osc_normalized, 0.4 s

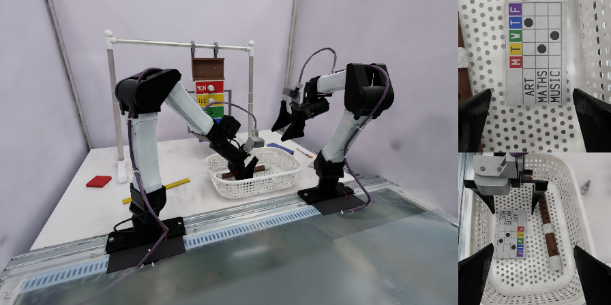R 167 -192 201, 13 93 -33, 99 -12 6, 89. L 140 -55 45, -8 -74 -67, -99 10 0, 89. Camera -499 243 456, 86 -30 -40, -33 -94 0

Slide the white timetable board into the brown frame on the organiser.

[0.000, 0.000, 0.000, 0.000, 0.000, 0.000, -1.00, -0.009, -0.001, -0.060, 0.000, 0.000, 0.000, -1.00]
